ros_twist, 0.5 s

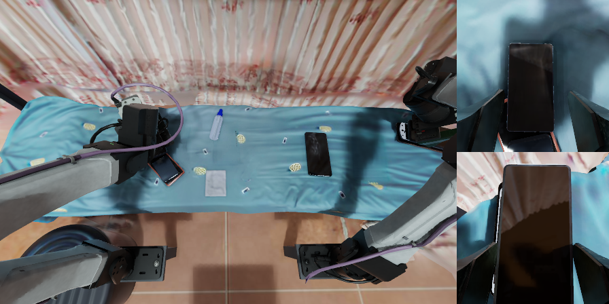R 351 -635 63, -23 -84 -48, -95 30 -7, 80. L 344 244 47, 71 30 -64, 41 -91 3, 68. Camera 56 7 563, 42 0 -91, -1 -100 0

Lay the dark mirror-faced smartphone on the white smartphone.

right_twist: {linear: {x: 0.027, y: -0.008, z: -0.023}, angular: {x: 0.03, y: 0.05, z: 0.00}}
right_gripper: {position: 0.059}
left_twist: {linear: {x: -0.009, y: 0.002, z: -0.029}, angular: {x: 0.02, y: 0.08, z: 0.00}}
left_gripper: {position: 0.069}
